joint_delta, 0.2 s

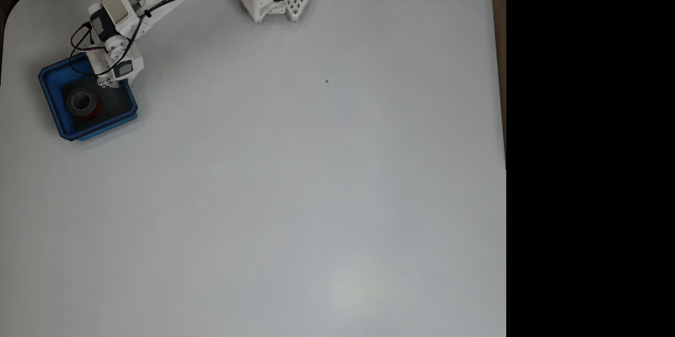R joints 63 25 -6 59 -4, 123 -242 30, 6 -18 -98, -36 91 -19, 2. Camera 381 -44 713, -18 0 -98, 4 100 -1

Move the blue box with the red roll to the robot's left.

R502498495503502498
